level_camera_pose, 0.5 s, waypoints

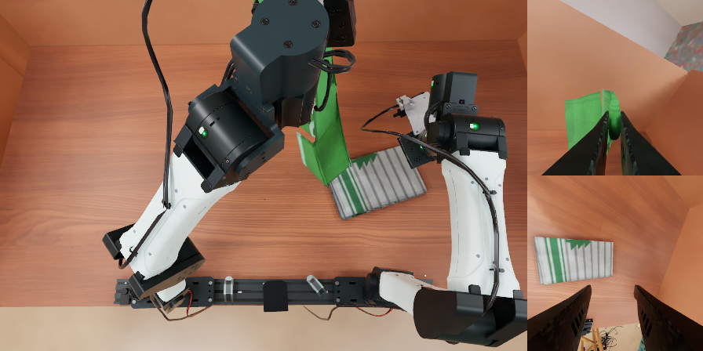R 333 650 287, 28 90 34, 88 -38 29, 58. L 59 284 349, 24 -4 97, 91 -33 -24, 12. Camera 890, -1 95 32, 100 1 0
R583663322528590534588462529058 L515571337524496597591467476012

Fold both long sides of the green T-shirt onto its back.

R583663322528590534588462529059 L521573337525496597591466475000
